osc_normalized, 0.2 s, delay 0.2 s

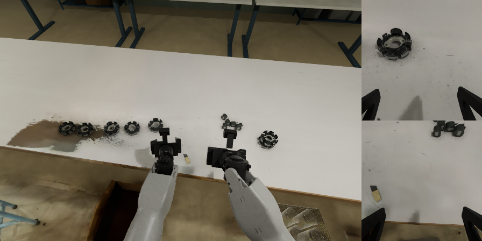R 479 -104 193, 64 -6 -77, -11 -99 -1, 89. L 599 135 92, 86 7 -50, 8 -100 0, 89. Base. Head 0 53. Camera 158 58 836, 60 1 -80, 1 -100 -1

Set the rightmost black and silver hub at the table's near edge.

[0.000, 0.000, 0.000, 0.000, 0.000, 0.000, -0.98, 0.036, 0.022, -0.021, -0.035, 0.014, -0.043, -0.98, 0.000, 0.000, 0.000, 0.000, 0.000]
